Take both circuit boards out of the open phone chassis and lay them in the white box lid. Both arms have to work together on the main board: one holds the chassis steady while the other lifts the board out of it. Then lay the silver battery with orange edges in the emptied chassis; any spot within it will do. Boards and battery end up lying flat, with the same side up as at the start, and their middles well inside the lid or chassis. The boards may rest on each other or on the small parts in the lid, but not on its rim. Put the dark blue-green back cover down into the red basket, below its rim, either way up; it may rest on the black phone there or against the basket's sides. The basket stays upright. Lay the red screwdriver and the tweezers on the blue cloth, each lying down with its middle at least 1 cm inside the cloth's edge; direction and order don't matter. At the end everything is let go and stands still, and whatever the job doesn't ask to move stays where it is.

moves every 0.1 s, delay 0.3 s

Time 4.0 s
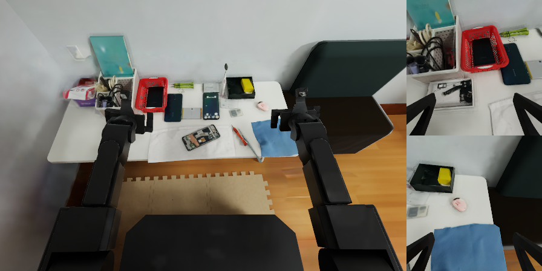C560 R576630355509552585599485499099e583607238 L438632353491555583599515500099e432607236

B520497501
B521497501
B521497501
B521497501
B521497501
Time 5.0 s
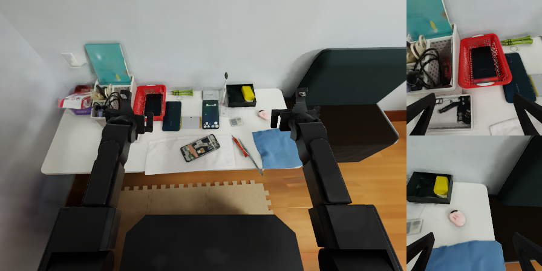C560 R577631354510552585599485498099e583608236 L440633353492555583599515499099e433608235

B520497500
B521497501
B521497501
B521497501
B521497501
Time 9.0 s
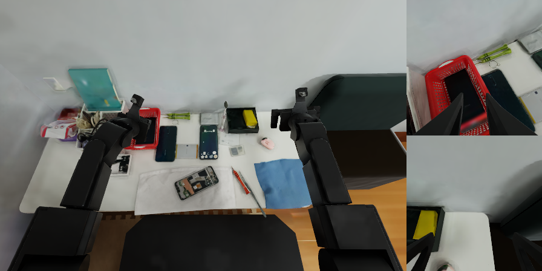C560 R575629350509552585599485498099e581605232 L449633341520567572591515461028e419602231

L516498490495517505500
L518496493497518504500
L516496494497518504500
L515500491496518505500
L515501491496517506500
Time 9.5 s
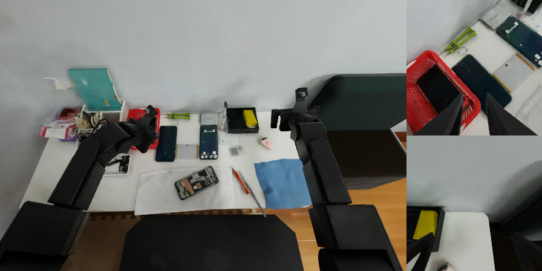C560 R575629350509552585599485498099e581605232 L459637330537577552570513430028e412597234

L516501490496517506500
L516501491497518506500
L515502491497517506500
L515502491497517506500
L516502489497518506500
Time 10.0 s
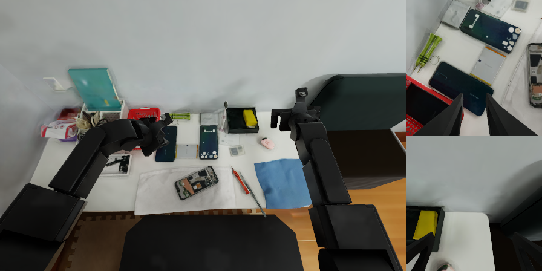C560 R575629350509552585599485498099e581605232 L468639323544584532542512410028e408593243

L516502490498517507500
L518502491498517507500
L520503490498518507500
L523503490499518506500
L524503489500518506500
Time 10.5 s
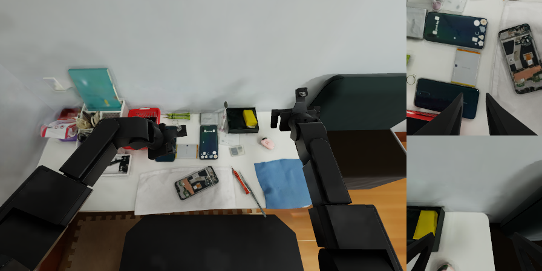C560 R575629350509552585599485498099e581605232 L475641315539591513511510401028e409591252

L522504488500518507500
L522503489500518507500
L523503490501518507500
L523504490502518507500
L523504489502518506500
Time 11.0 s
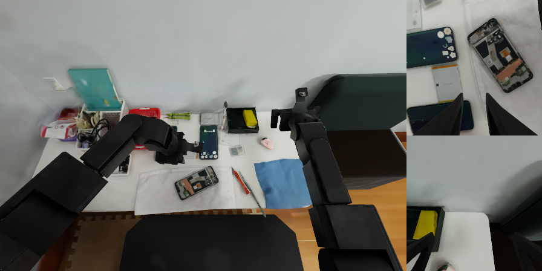C560 R575629350509552585599485498099e581605232 L484645307529596499478506403028e415590261

L522504489502518506500e515490527
L521505490503518507500e515487529
L518505491504519508500
L521507489503518507500
L523509487503518506500e524491524
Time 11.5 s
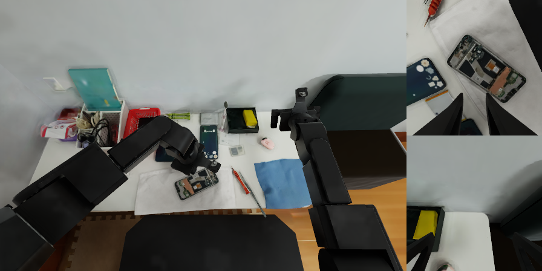C560 R575629350509552585599485498099e581605232 L493648301516599495448504415028e423588270

L515504494502511503500e514486523
L505505502504510505500
L505508501503509504500
L508510496502510504500
L510506498502508502500e514488517
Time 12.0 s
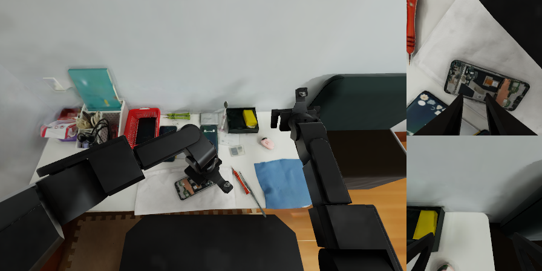C560 R575629350509552585599485498099e581605232 L501652295506600496429501430028e431585279

L506504502502505501500e509485518
L499503506502505502500
L499505504502504502500
L501506502501503502500
L504505503502503501500
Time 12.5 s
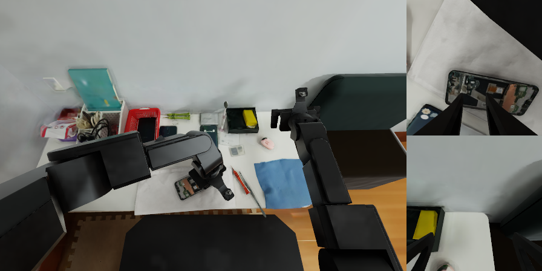C560 R575629350509552585599485498099e581605232 L502657294502600498421500439028e436581284

L503502505502503501500e507491510
L502499504e504491509
L501496506
L503497504
L503497502
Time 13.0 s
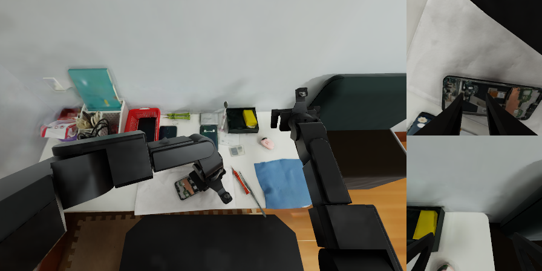C560 R575629350509552585599485498099e581605232 L502660294499600499418499442028e437580286

L503497502
L503498502
L502498502
hold
hold
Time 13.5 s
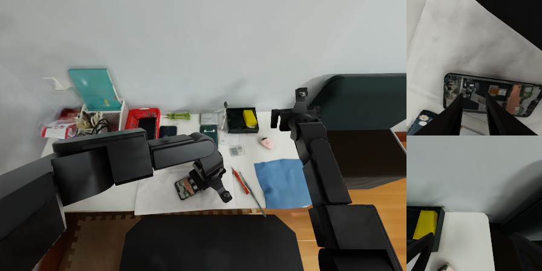C560 R575629350509552585599485498099e581605232 L503660294499600500418499442028e438579287

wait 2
L499502501
L499504502500499500500
L498506502
L499507502
L500508500
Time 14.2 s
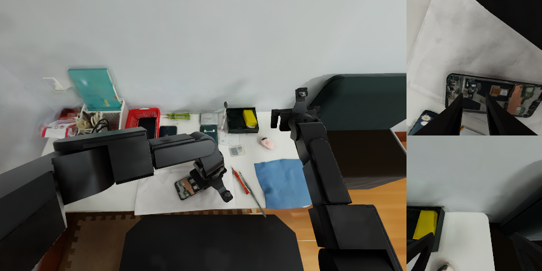C560 R575629350509552585599485498099e581605232 L503660294500600499419499442028e438579287

L501506500
L500505500
L499506500
L499504500
L500502500
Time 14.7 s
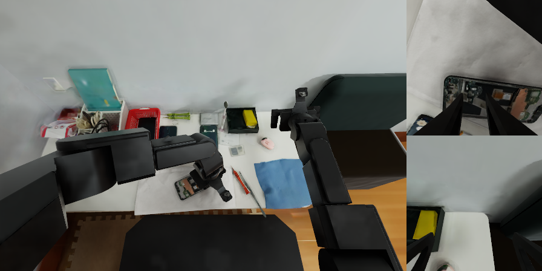C560 R575629350509552585599485498099e581605232 L503663295500600499419499442028e439579288

hold
hold
hold
hold
hold
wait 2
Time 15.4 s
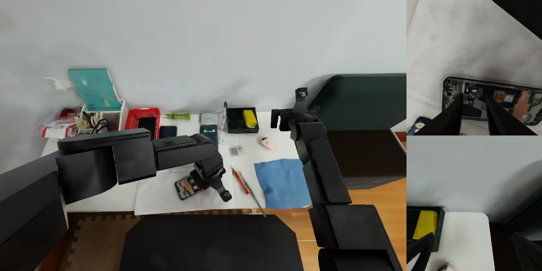C560 R575629350509552585599485498099e581605232 L503664295499600499419499442028e440579288

L500501498
L499502498
L500504498
L499504498
L499504498
L500504498
L499504497
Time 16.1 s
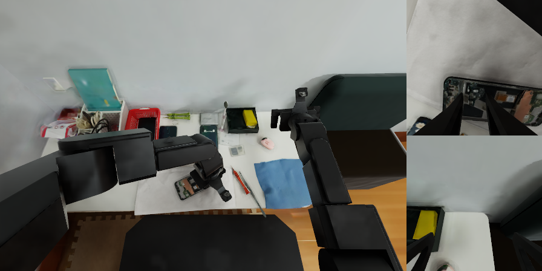C560 R575629350509552585599485498099e581605232 L503665296499600500419499442028e440579288

L500503497
L500503497
L500502497
L499502497
L499502497
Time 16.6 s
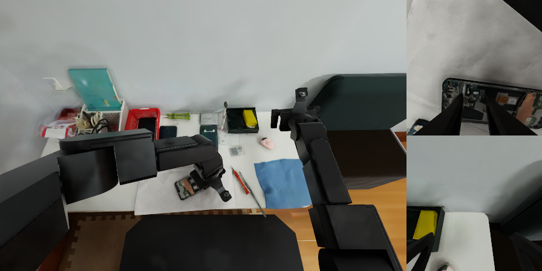C560 R575629350509552585599485498099e581605232 L503665296499600500419500442029e441579288

L499502497
L499502497
L499502497499500500494
L499501497499499500494
L499501497500499500488
L499501497499499500488
L500501496499500499490
L500501496499500500491
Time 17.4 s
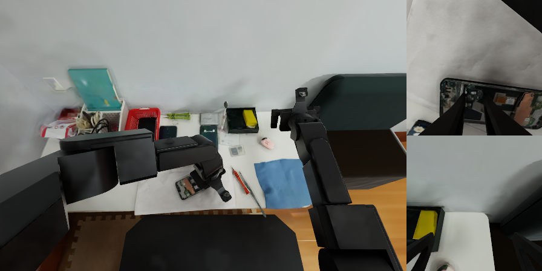C560 R575629350509552585599485498099e581605232 L503666296499600500419500442021e441579288

L499501497499500500494
L499501497499500500494
L499501497499500500504
L500501497
L500501498
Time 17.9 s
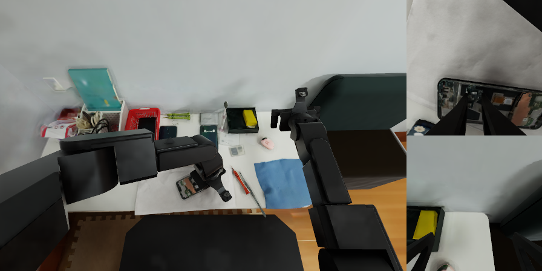C560 R575629350509552585599485498099e581605232 L503666296500600500419500442017e441579288

L500501498
L499501498
L499501498
hold
R493502495499499500460 L500498499
R486504489498497501460 L499496499
R475505483498495501460 L500490499
R466510476497493502460 L501484500500499499500
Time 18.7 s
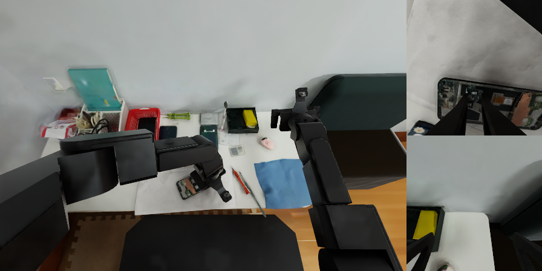C560 R575629350509552585599485498092e581605232 L503666295500600500419500442017e441580288

R462512473496493502469 L501480504501498498500
R476506483498496501485 L501484509502498498500
R477503485499495501500 L489484511503496498500
R472505482498494501500 L477481511502493499500
R466509475497493501500 L467479513502491498500
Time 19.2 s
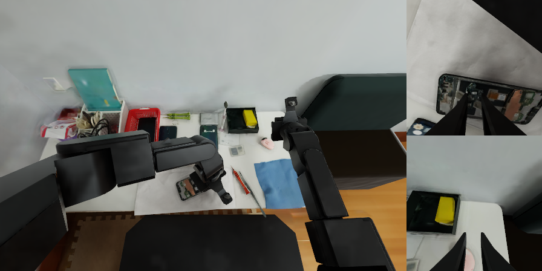C560 R564632341502556583599487507016e579607225 L503662293499600498419498441017e437580286

R474508481498495501500 L479484512503495498500
R475505483498496501500 L480488510503495498500
R472505481497495501500 L477490510502493498500
R464508475497494502500 L466491512502491498500e466487493
R475507481498495501500 L471493513503494500500
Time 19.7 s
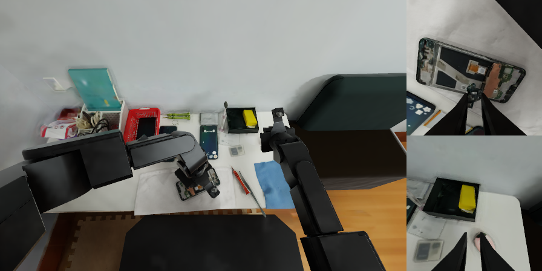C560 R554635334495559581598488515016e577607219 L491657295500600500426500433017e424578283

R476506482498495501500 L475492512503495499500
R473505481498495501500 L477491512503494497500
R465509475497494502500 L466491514503492498500
R474508481497496502500 L470494513503494501500
R476506482497496501500 L474494513503495500500
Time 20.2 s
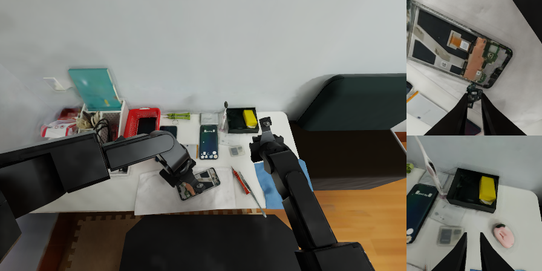C560 R543638325488562578597490523016e574608215 L479657297503600500435502424017e414575279

R474505481498495500500 L477493513503494498500
R465509474497494502500 L464492515504491500500
R474507480497496502500 L469494513504494501500
R477507483498496501500 L474494511503495500500
R474508482498495501500 L475493512503493498500
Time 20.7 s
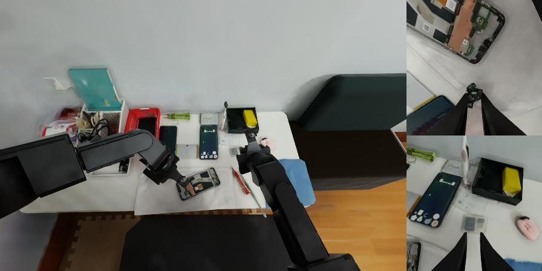C560 R530643316481566573595494531016e570608210 L463657300503600502445503417017e404571275

R466513474496494502500 L465492514504492499500
R475510480497496501500 L468493513503494501500
R479516483496496501500e499499498 L472493512503494501500
R479522483496495501500e501500501 L473494514503493499500
R474528479495493501500 L462494514503491500500
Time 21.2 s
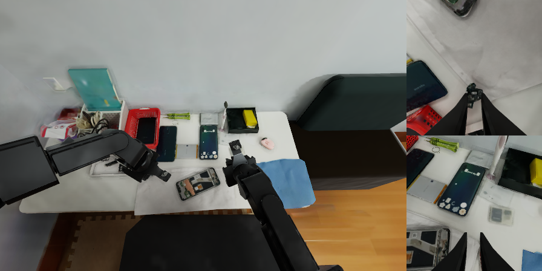C560 R519646308474568569593497537016e567608206 L447657301502600504454504411017e394566269

R486521485496496500500 L465495513503493502500
R493517491497498500500 L469495513503494502500
R496516495 L470495514503493500500
R497520495 L461494515504491500500
R497514496e505500506 L465494512503493502500e488491489
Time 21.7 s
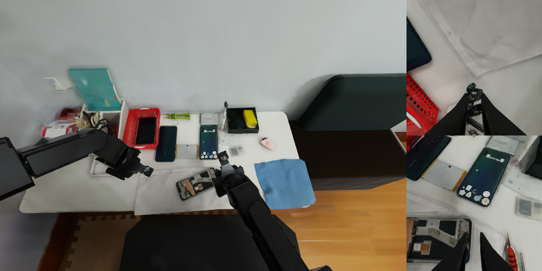C560 R512654303470570565591499542016e566608206 L437657303504600505463506407017e388562265

R497507496e506500506 L470495510502494502500
R496501499 L479497511503493500500
R501500502 L476496513503493501500
R500500502 L474495511503494501500
L477495511503495501500
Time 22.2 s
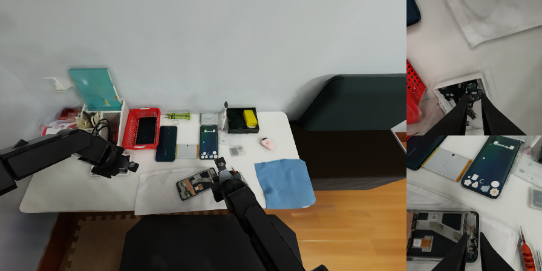C560 R511659300469571563590500543016e567608206 L424657305504600507474508404017e384559261

L483495509502496501500
L488497510502497501500
L491498510503497501500
L491500509503497501500
L493501508502497500500
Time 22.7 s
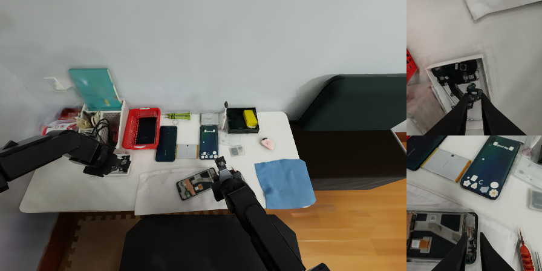C560 R511659301469571563590500543016e567608207 L417658306503600508481508402017e383558259

L493501509502497500500
Re505500504 L495499510503497501500
Re505500504 L497496509
L501495509
L501494510
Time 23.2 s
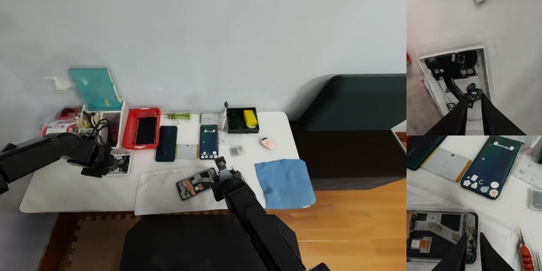C560 R511659301469571563590501543016e568608207 L413661306502600509486510401017e383558259

L501494510
L501494510
L501494509
L501495507
L501497505
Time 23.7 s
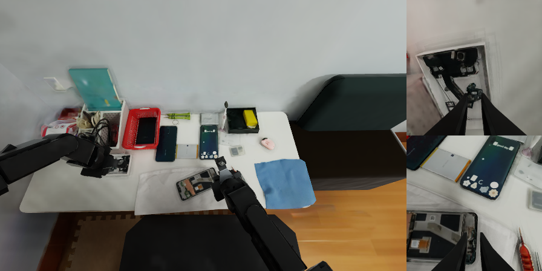C560 R511659301469571563590500543016e569608208 L412661307502599510486510401017e382558258

L502497505
L501497505
L501497504
L501497504
L501498503
L501499502
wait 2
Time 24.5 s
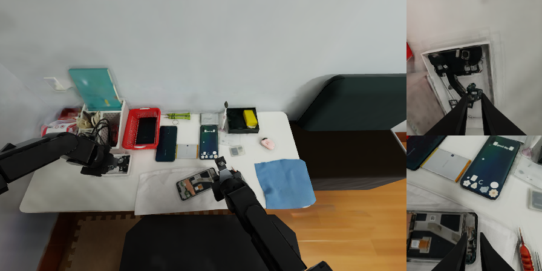C560 R511659301469571564590500543016e569608208 L412660308502599511487511402017e383558258

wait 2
R501500499 L500501500
R501501497 L500503501
R503502494499501500500 L500507501
R505503492499502500500 L499511500
R505505493 L498510499
R504509491500502500500 L497509496
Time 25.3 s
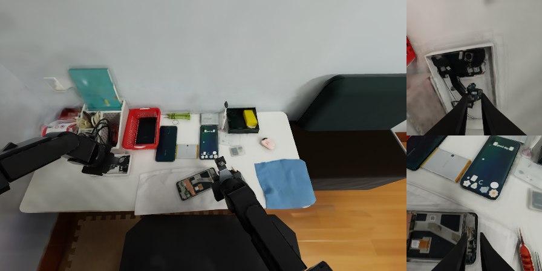C560 R511659301470571564590500543016e569608208 L413661309502599512486512402017e383559259

R505512493 L497506496498500501514
R503514493 L497505496498500501510
R503512495 L498503497499500500506
R503509497 L498502498
R503505498 L497498498
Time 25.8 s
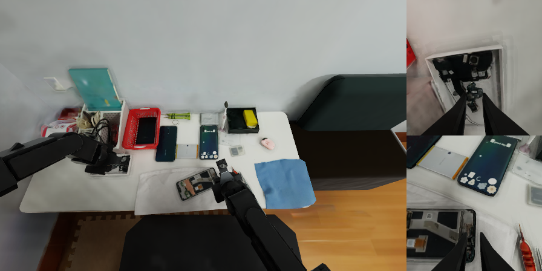C560 R512662300470570565591500541016e569608207 L413663310502599512487512402023e384560260

R502502499 L496494499
R502502499 L499487499499503501500
R502502499 L504481498499505500500
R502502498 L516482494499508500500
R502501499 L526487489499512501500
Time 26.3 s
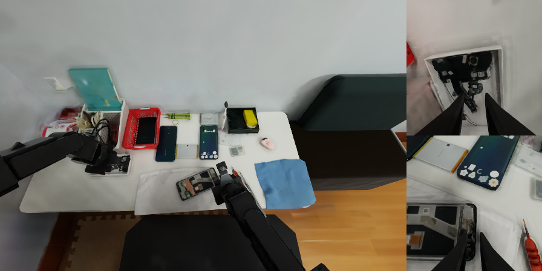C560 R512664299471570565591500542016e569608207 L414662310502599511486511402027e385560260

Re504499502 L532493486498512499500
R502501500499500500494e504499502 L533496487498513500500
R499500499499499500494 L536498488499513500500
R500501498499500500492 L541498488499513499500
R501500500500500500494 L540498486498514500519
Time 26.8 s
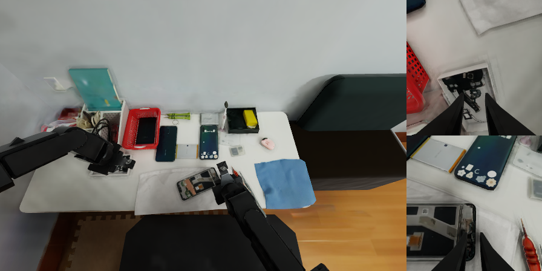C560 R513664299471570565591500540013e569608207 L423656307502600508470508405027e385559262

R500500500500500500495 L538498487498514500519
L537498488499513500511
L537499487499513500500
L538500486498514500500
R500500499500499500504 L537499488498514500500
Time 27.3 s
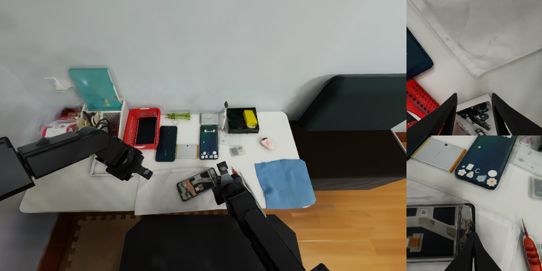C560 R513664299471570565592500540001e569607207 L442655302503600506450506413045e390563267

L537498489499513500500
L536498488499513501500e521514510
L536499486499513501500e522514510
L539500485499513500500
L537501482498514500500
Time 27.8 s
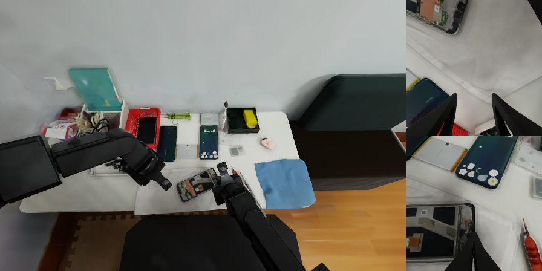C560 R513664299471570565591500541001e569607207 L458654297502600502432503427045e400568273

L534501486498513501500
L530501491499511501500
L525504492499510501500
L516506492499508502500
L510506493499506502500e515496513
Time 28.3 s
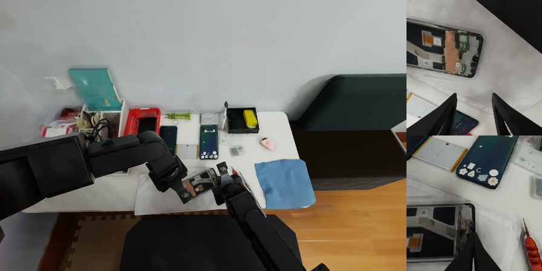C560 R513664299471570565591500541001e569607207 L477654292502600500418502442045e411573279

L507505496500505502500e513494513
L503503497499504502500
L502506497499503501500
L499509496499503501500
L498510498500502502500
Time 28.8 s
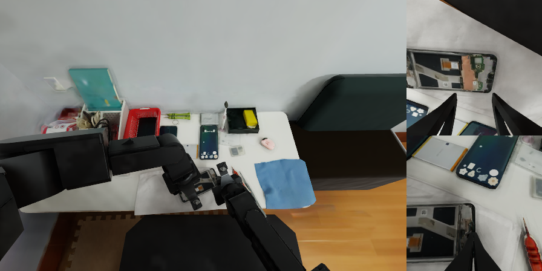C560 R513664299471571565591500541001e569607207 L484655290501600500413501452045e419574284

L498509498500502502500
L500510497499503501500e508497507
L498507497e506496506
L495504501
L496502500
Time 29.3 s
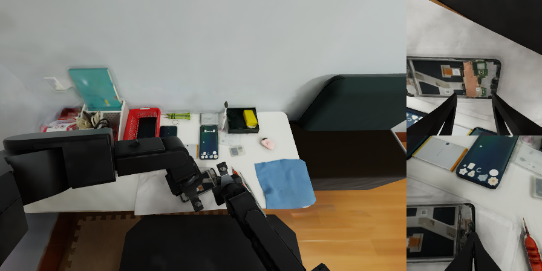C560 R513664299471571565591500541001e569607207 L486659288502600499411501455045e422574286

L496503499
L496503499
L496502499
L498501499
hold
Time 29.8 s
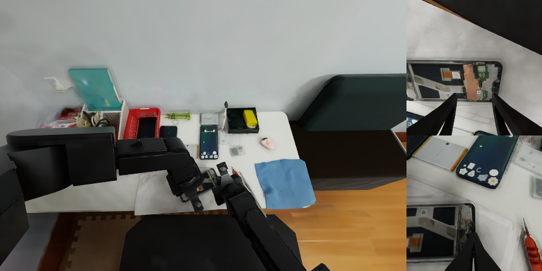C560 R513664299471571565591500541001e569607207 L485660289501600499410500456045e423573287

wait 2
L500501499500499501500
L501502498500497501500
L504504495499496500500
L504506495500497499500
L503510490498498499500
L502511488497498500500
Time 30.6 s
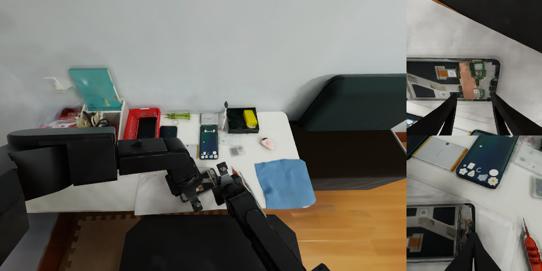C560 R513664299471571565591500541001e569607207 L484660291498600501411499454045e423573287

L501510491
L502510490
L501508490
L500506490
L501505489
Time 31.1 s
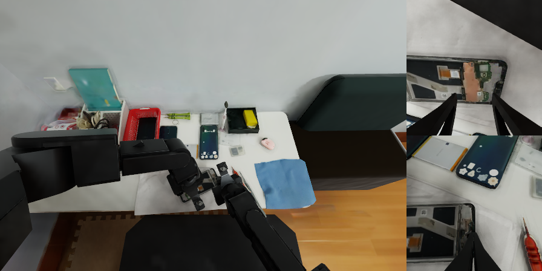C560 R513664299471571565591500541001e569607207 L485662291499600501412500452045e424574286

L501505489
L501505489
L501505489
L501503492
L500501497
hold
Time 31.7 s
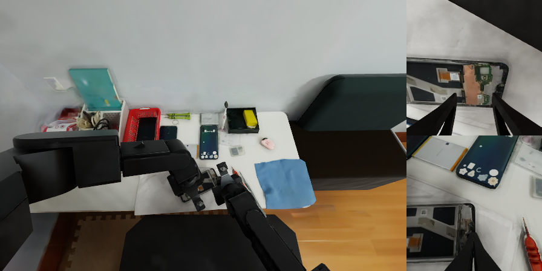C560 R513664299471571565591500541001e569607207 L485663289499600499413499451045e424575286

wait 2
L500501499
L501502499
L500504498
L500505497
L499505496
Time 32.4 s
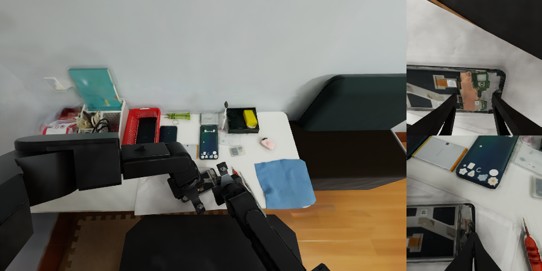C560 R513664299471571565591500541001e569607207 L485664288499600499413499452045e425576285

L500504497
L500503498
L500502498
L499502498
L499502498
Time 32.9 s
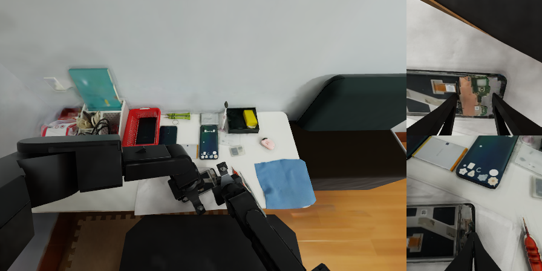C560 R513664299471571565591500541001e569607207 L486665288499600500413499452045e425576285

L499502498
L499501498
L499501498
L499501498500500500494
L499501498500501500494
L499501498500501500488
L499501498500500501488
L499500499500500501488
L499500499499500500488
L498500499499500500494
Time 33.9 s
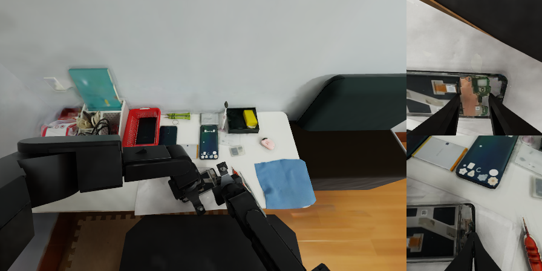C560 R513664299471571565591500541001e569607207 L486666288500600500412500452035e425577285

L498500499499500500494
L498500499499500500494
L498500499499500500504
L498500499
L498500499
